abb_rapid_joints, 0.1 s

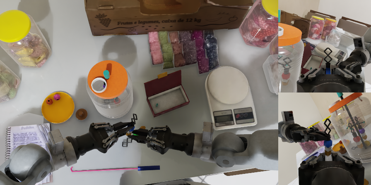R joints -36 31 -67 114 63 25 -9, 262 48 112, 35 93 -11, 80 -36 -49, 17. L joints 93 -18 -12 -124 -53 1 28, 282 49 154, 27 -91 -31, -90 -35 25, 12. Camera 100 53 980, 32 -6 -95, -17 -99 0
T_ROB_R: MoveAbsJ [-35.9,30.9,-66.5,114.3,62.7,24.8,-8.8], vmax, fine, tool0;
T_ROB_R: g_MoveTo 16.9;
T_ROB_L: MoveAbsJ [93.3,-17.8,-12.4,-124.1,-53.2,0.7,27.9], vmax, fine, tool0;
T_ROB_L: g_MoveTo 12.0;

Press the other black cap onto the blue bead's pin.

T_ROB_R: MoveAbsJ [-35.8,31.0,-66.5,114.2,62.7,24.9,-8.6], vmax, fine, tool0;
T_ROB_R: g_MoveTo 2.2;
T_ROB_L: MoveAbsJ [93.2,-17.7,-12.0,-123.8,-52.8,1.4,27.8], vmax, fine, tool0;
T_ROB_L: g_MoveTo 0.0;
